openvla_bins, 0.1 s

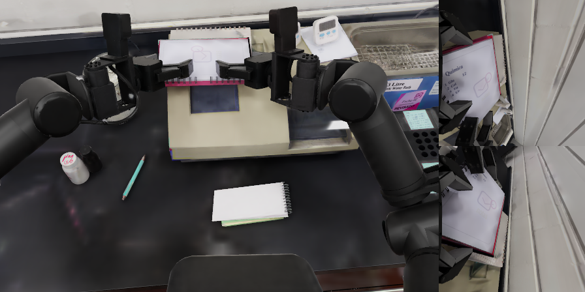R 32 -187 844, -61 -35 71, 79 -31 52, 95. L -96 -185 840, 57 -41 71, 82 23 -52, 94. Camera 859, -3 -55 -84

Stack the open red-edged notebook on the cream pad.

129 119 135 128 128 128 216 130 119 135 126 128 129 216
